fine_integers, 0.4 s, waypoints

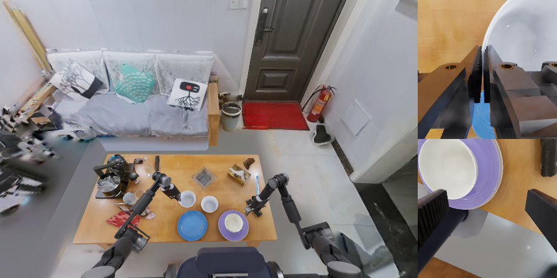R 435 -239 185, -7 18 -98, 34 -92 -19, 73. L 567 233 102, 2 -29 -96, 3 -96 29, 2. Camera -50 61 1423, 67 -3 -74, -2 -100 2
43514,-23859,18540,-29087,-5222,495,7293,56742,23278,10191,28452,531,175,231

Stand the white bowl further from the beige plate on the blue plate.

43508,-23868,18523,-29087,-5224,496,7477,46795,19826,10619,28255,-3666,-459,0
